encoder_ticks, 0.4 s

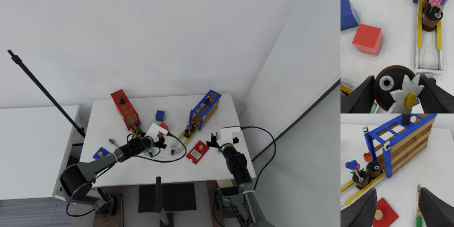R joints 6 43 -33 1 28 -1, 253 -270 226, 82 7 -56, 9 -100 0, 45. L joints -50 85 -55 18 26 -31, 285 23 154, 52 -36 -77, -56 -83 1, 45. Camera -150 -37 1032, 56 -1 -83, -4 -100 -2
2114,2542,1676,2057,2365,2041,45,1480,3019,1417,2256,2343,1696,45

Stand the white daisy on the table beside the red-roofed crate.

2114,2542,1676,2057,2365,2041,45,1698,2838,1540,2148,2410,1836,42
